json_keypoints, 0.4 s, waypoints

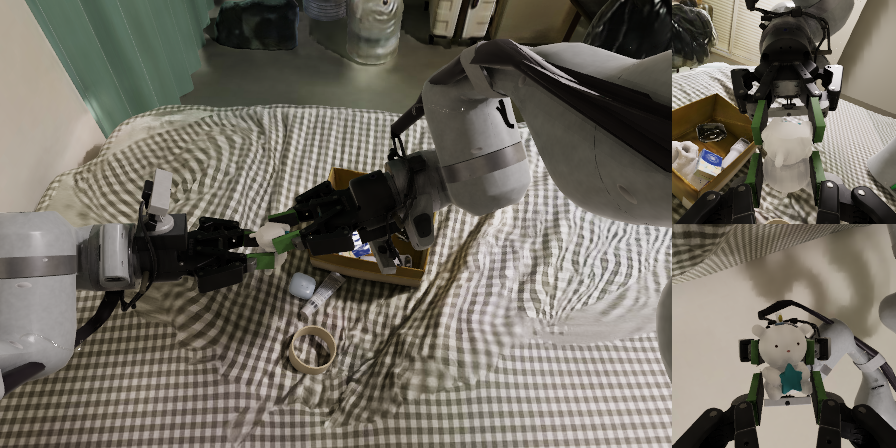R 393 69 301, -25 95 -18, -93 -18 33, 46. L 384 92 277, 13 -98 -17, -92 -18 34, 44. Camera 53 3 834, 55 -2 -83, -4 -100 0
{"right": {"points": [423.3, -45.3, 322.9, 423.9, 74.6, 289.9, 363.0, 63.0, 311.9]}, "left": {"points": [368.2, 208.8, 297.7, 354.1, 85.8, 288.0, 413.6, 97.5, 266.4]}}

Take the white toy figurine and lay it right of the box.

{"right": {"points": [425.0, -45.1, 322.1, 406.7, 71.1, 295.1, 383.1, 66.6, 303.7]}, "left": {"points": [368.5, 208.8, 298.5, 343.6, 83.9, 292.5, 422.9, 98.9, 263.9]}}
